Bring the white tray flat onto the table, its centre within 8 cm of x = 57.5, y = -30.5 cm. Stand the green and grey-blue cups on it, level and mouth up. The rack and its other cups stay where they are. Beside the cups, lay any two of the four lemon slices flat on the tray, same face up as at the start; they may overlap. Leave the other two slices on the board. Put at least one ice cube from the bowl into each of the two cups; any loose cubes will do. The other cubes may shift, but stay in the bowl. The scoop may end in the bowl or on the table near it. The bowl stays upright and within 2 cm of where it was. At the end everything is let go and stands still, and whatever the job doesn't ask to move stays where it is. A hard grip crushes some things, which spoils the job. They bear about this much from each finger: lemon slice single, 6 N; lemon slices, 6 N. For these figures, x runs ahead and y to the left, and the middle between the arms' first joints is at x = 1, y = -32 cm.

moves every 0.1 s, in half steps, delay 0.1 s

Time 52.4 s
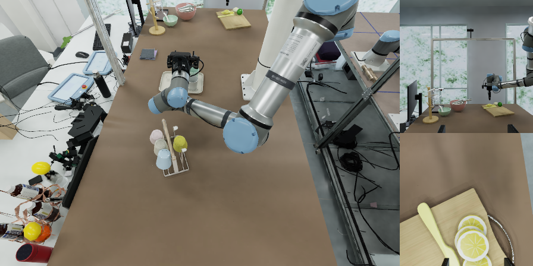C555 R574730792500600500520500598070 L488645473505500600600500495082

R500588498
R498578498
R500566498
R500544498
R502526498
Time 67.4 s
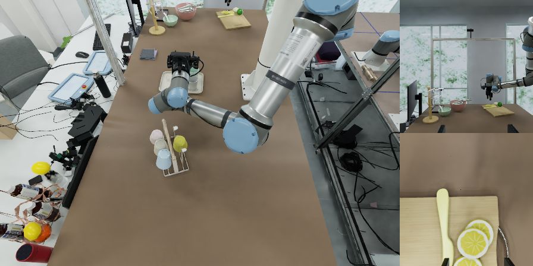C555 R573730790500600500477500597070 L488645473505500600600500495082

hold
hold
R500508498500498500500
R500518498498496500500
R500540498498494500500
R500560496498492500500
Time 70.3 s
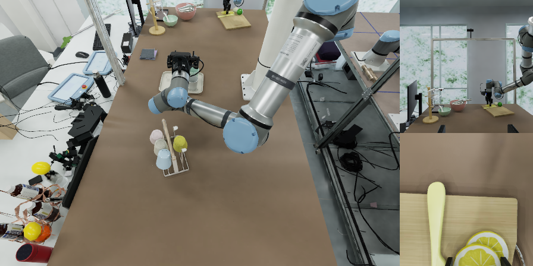C555 R572748790500600500471500596060 L488645473505500600600500495082

hold
R500498500
R500494500
R500480500
R500466500
R502446500
R502430500
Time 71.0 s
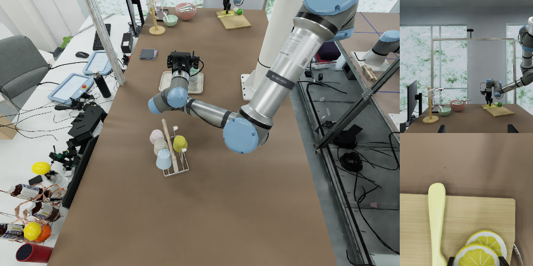C555 R572746790500600500471500596058 L488645473505500600600500495082

R502432500
R502436500
R502454498
R502470498
R502484498
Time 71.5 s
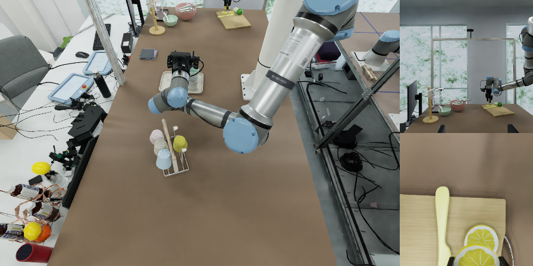C555 R572737790500600500471500596058 L488645473505500600600500495082

R502492500
R502496500
hold
hold
hold
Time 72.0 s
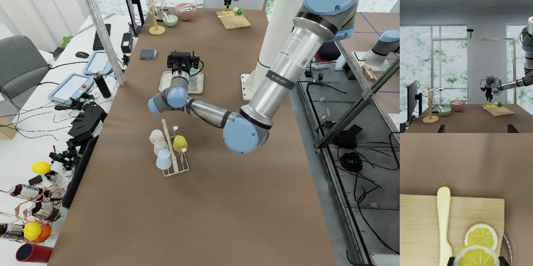C555 R572736790500600500471500596058 L488645473505500600600500495082

hold
R492492484
R484482470
R463468429
R446456391
R426454353
R413454325500504500500
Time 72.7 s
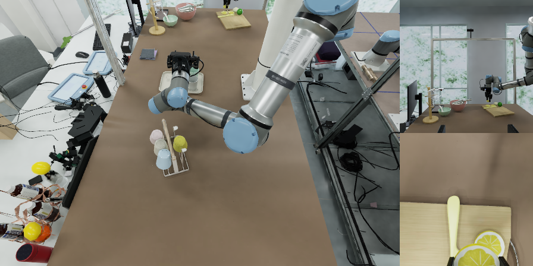C555 R569732783500600500471500596058 L488645473505500600600500495082

R403460307
R399466294500508500500
R397474288500510500500
R397478284498510500500
R397484284498512500500
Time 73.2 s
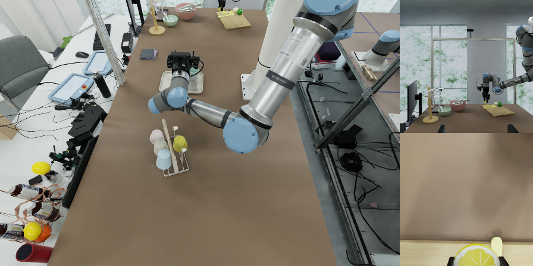C555 R554726755500600501474499597058 L488645473505500600600500495082

R395486282498512500500
R393490282498512500500
R393490282500512500500
R393492282500512500500
R393494282500512500500
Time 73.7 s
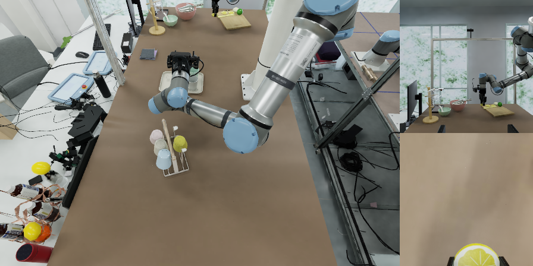C555 R538724723500600500480500598058 L488645473505500600600500495082

R393496282500512500500
R393498282500512500500
R393500282500512500500
R395502282500512500500
R395502282500512500500
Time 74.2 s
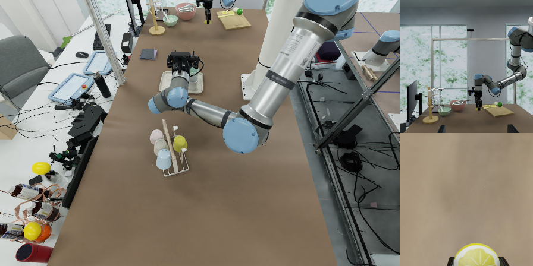C555 R521724691501600500486500599058 L488645473505500600600500495082

R395504282498512500500
R393506282498514500500
R393506282498514500500
R395510284500514500500
R395510284500512500500
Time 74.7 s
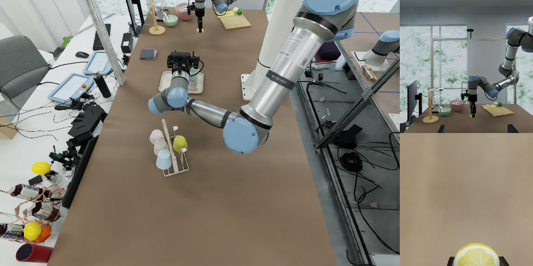C555 R505724658500600500493500600058 L488645473505500600600500495082

R395512284500512500500
R395514284500512500500
R395518284500512500500
R393520284500512500500
R393522282500512500500
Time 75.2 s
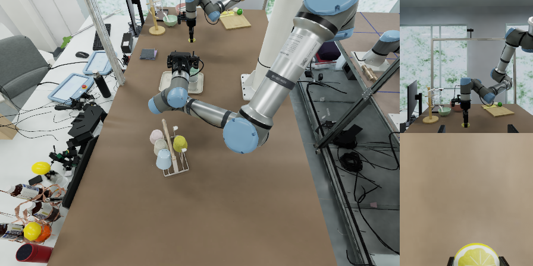C555 R489727627500600500499500600058 L488645473505500600600500495082

R395524282500512500500
R395528282500510500500
R395530284500508500500
R395536284
R397540286
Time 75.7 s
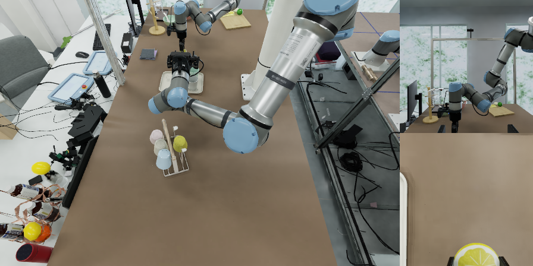C555 R473731595500600500505500600058 L488645473505500600600500495082

R399550288
R401560290
R409576309
R419590325
R438590365
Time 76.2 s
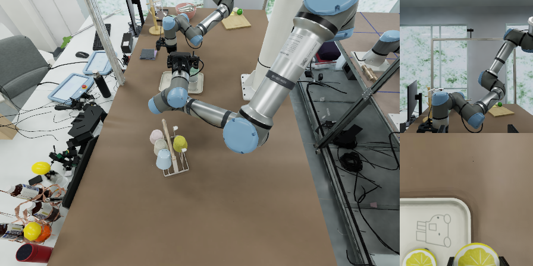C555 R457739564500600500506500600058 L488645473505500600600500495082

R455584401
R475564438
R487546462
R494530478
R498518486
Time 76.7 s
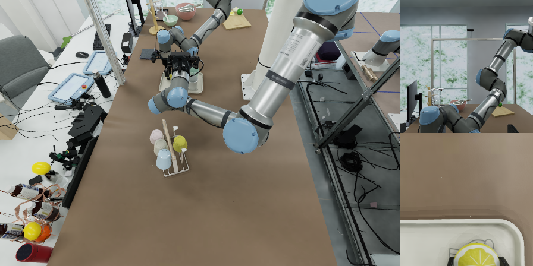C555 R451751550500600500506500600058 L488645473505500600600500495082

R500508490500500500512
R502504492500500500512
R502502494500500500511
R502500494500500500512
hold
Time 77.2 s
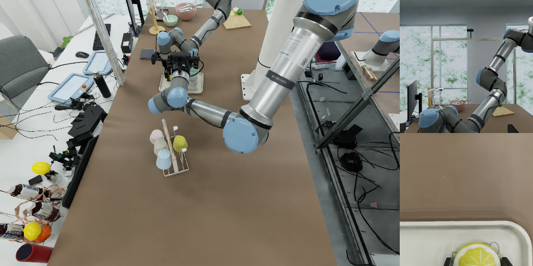C555 R451753549500600500506500600068 L488645473505500600600500495082

hold
hold
hold
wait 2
R500480508
R502462516
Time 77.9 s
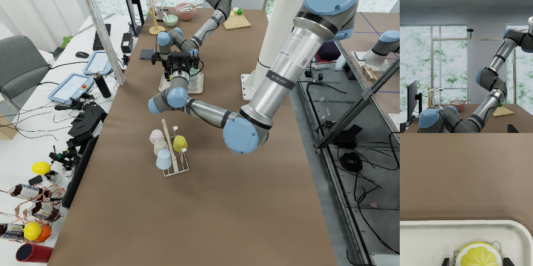C555 R451752549500600500506500600070 L488645473505500600600500495082

R505422546
R509388578
R514368616500508500500
R520360648502514502500
R525368680502524502462
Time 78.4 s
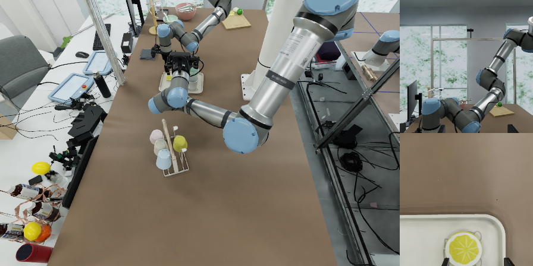C555 R452740556500600500507500600070 L488645473505500600600500495082

R531378700504532504462
R533394717504540504462
R535406725504544504490
R534418733504546506472
R536428735506548506487
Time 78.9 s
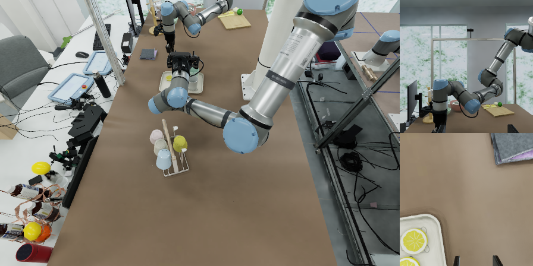C555 R456722585499600502523498597038 L488645473505500600600500495082

R536436739506548506500
R536442741506550506500
R536448741506550506500
R536454743504550506500
R534460743504550506500
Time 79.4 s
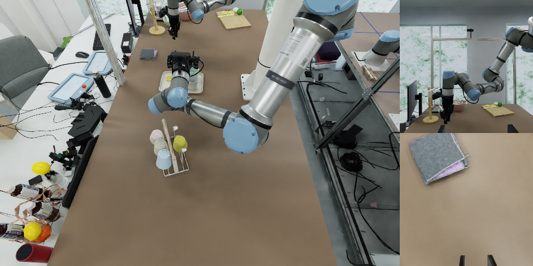C555 R461713621496600506547497588032 L488645473505500600600500495082

R534464745504548506500
R534468745504548506500
R534470745506548506500
R534474745506548506500
R534476745506550506500
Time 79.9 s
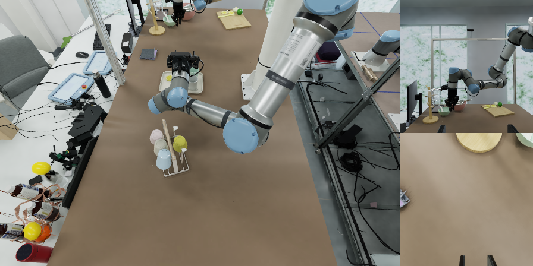C555 R465708657495599509568497574032 L488645473505500600600500495082

R534480745504550506500
R534484745504550506500
R534488747504550506500
R532492749504550504500
R532496749504548504500
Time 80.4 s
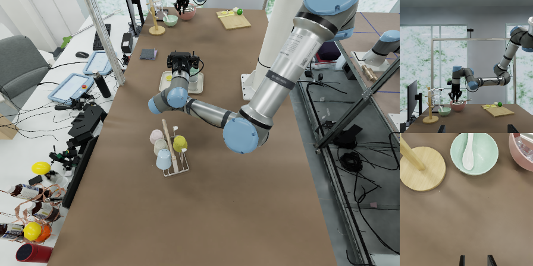C555 R470704693495599513584497554032 L488645473505500600600500495082

R532500749506548504500
R530504748506548506500
R530506748506550506500
R528512748506548506500
R526516748504546506500
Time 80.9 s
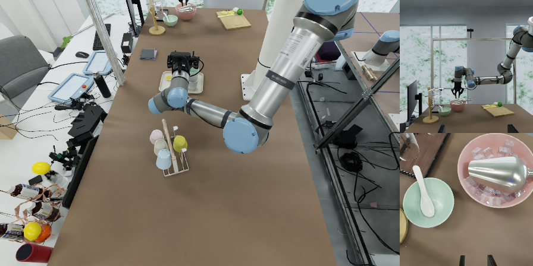C555 R474704730496598517595499531032 L488645473505500600600500495082

R522524748504542504500
R518530746504536504500
R508542734502526504500
R503552724502518502500
R497554684500510502500
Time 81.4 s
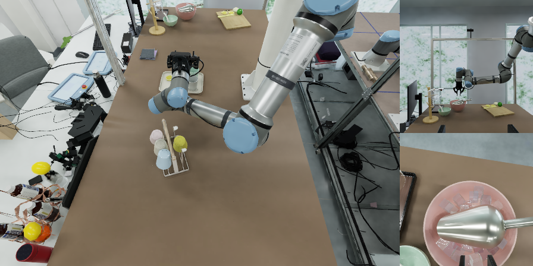C555 R476708767497598520599500511032 L488645473505500600600500495082

R496550646
R497536596
R497522558
R500512532
R500506516
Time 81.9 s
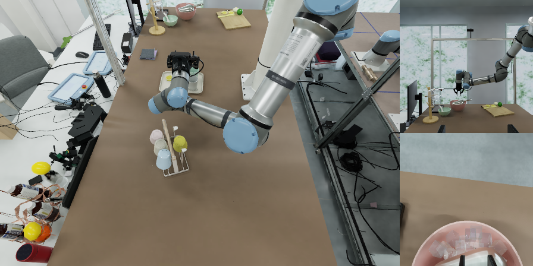C555 R476715787498598520600501508032 L488645473505500600600500495082

R500502508
R500500504
hold
hold
hold
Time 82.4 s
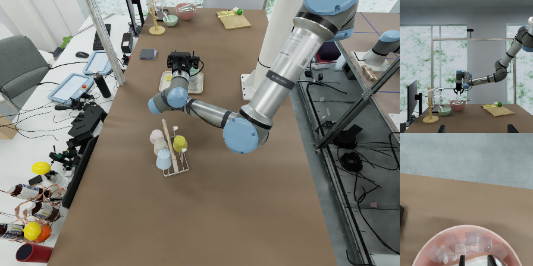C555 R476716789497598520600501507032 L488645473505500600600500495082

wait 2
R502510502
R502520504500502500500
R504546510500504500500
R504568516500506498500
R504582518500506498500
R504588518
R504578516
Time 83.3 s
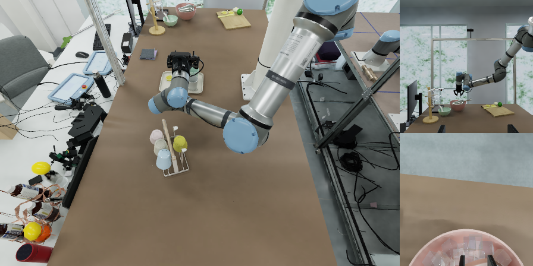C555 R476722791498598520600501506032 L488645473505500600600500495082

R502566514
R502550510
R500538506
R500526504
R500516502
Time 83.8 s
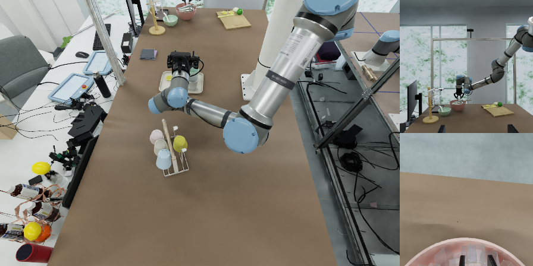C555 R476732793499598520600501505032 L488645473505500600600500495082

R500510500502502500468
R500506500502502500468
R500504500502502500468
hold
R500500498500500500477
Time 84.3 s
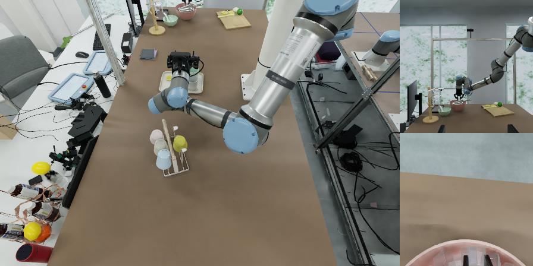C555 R476733793499598521600501504023 L488645473505500600600500495082

R502498498500500500477
R502482494500500500477
R504470494
R504448490
R504430488
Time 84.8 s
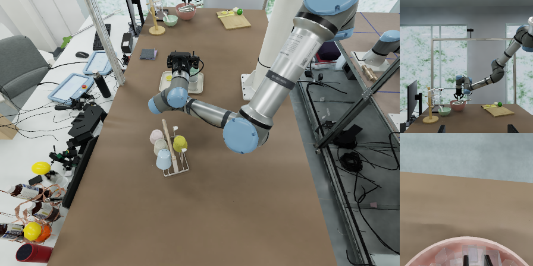C555 R476731792499598521600501504023 L488645473505500600600500495082

R504432488
R506438490
R506456494
R506472498
R506484500
